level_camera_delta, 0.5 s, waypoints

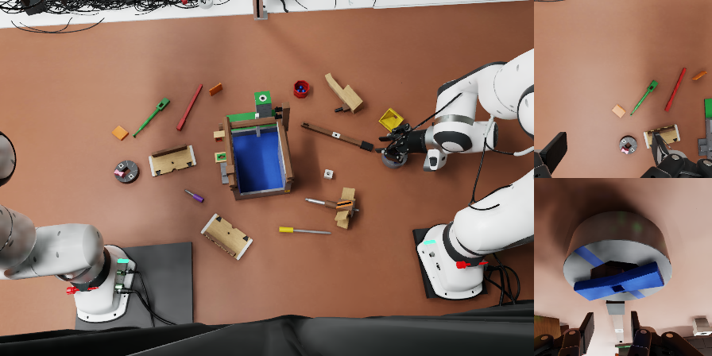R 373 1126 540, -66 71 27, -37 1 -93, 43. L -540 673 706, 1 100 6, 100 -1 3, 88. Camera 1171, -1 94 35, 100 1 0

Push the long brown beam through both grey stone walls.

R474526509500500500499
